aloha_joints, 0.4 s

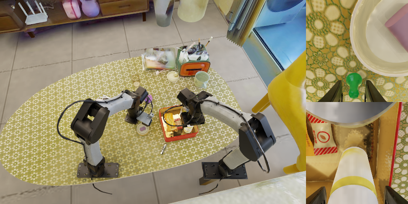R joints 37 90 62 -62 0 27, 215 -151 84, 0 0 -100, 17 -98 0, 59. L joints -33 106 64 -49 0 77, 264 139 21, 0 0 -100, -94 35 0, 25. Camera -154 30 977, 49 1 -87, 0 -100 -1
[-0.575, 1.842, 1.124, -0.854, -0.001, 1.350, 0.25, 0.642, 1.578, 1.090, -1.080, 0.000, 0.464, 0.60]

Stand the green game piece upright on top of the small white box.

[-0.575, 1.842, 1.124, -0.854, -0.001, 1.350, 0.15, 0.646, 1.578, 1.090, -1.080, 0.004, 0.466, 0.60]
